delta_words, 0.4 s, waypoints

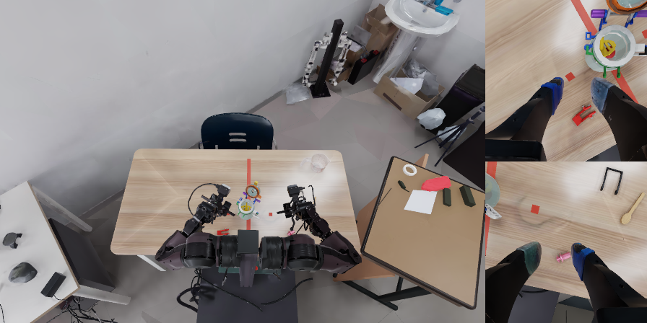R 220 1154 449, -9 91 41, 97 0 23, 30. L -76 1154 477, 31 80 52, 85 0 -52, 28. Camera 1337, 0 86 51, 100 0 0

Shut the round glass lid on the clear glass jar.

R right 0 tipaway 0 close 1 L right 135 up 45 away 80 tipnear 12 ccw 1 tipleft 8 open 1
